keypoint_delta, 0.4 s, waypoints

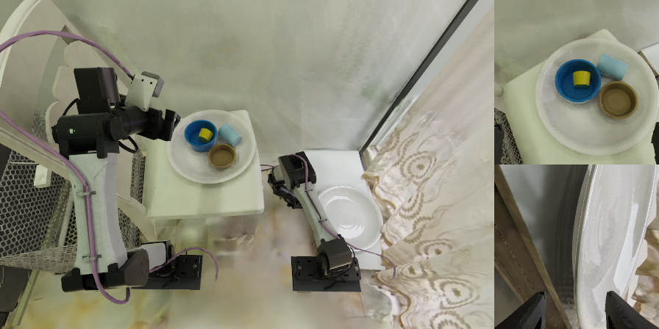R 315 1163 444, 83 51 -20, 50 -86 -12, 36. L -200 509 425, 27 65 71, 93 0 -36, 90. Camera 1257, 2 87 49, 100 -2 0

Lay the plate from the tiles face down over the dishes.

R531518489505492496499499498 L500500500
